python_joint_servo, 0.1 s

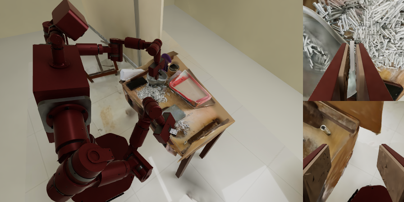R joints 148 -97 -108 -101 -27 127 50, 401 -289 132, 32 -39 -86, -77 -64 0, 42. L joints -4 94 -17 -46 -68 93 14, 544 198 120, 0 0 -100, -87 -49 0, 4. Camera 135 -580 934, 27 57 -78, 90 -43 0
right.servo_j([2.580, -1.686, -1.893, -1.770, -0.470, 2.221, 0.871])
right.gripper.move(0.042)
left.servo_j([-0.071, 1.638, -0.302, -0.796, -1.185, 1.629, 0.247])
left.gripper.move(0.004)

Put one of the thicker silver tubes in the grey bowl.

left.servo_j([-0.097, 1.610, -0.292, -0.647, -1.209, 1.582, 0.479])
left.gripper.move(0.000)
